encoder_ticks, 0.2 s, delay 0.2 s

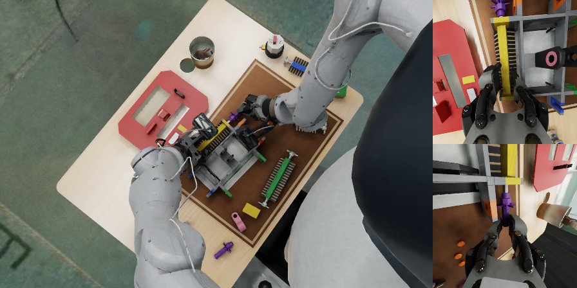R joints -19 -62 -58 -85 -49 42 19, 339 -184 30, 59 19 -78, 80 -11 58, 14. L joints 24 -93 51 -31 34 -32 19, 364 -18 43, -11 -57 -81, -98 20 0, 17. Camera 224 105 1109, 10 -14 -98, -80 -60 0
1829,1338,1390,1081,1491,2526,2269,14,2322,989,2630,1693,2434,1683,2268,17

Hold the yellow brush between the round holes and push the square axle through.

1817,1339,1415,1084,1468,2514,2289,0,2322,989,2630,1693,2434,1683,2268,0
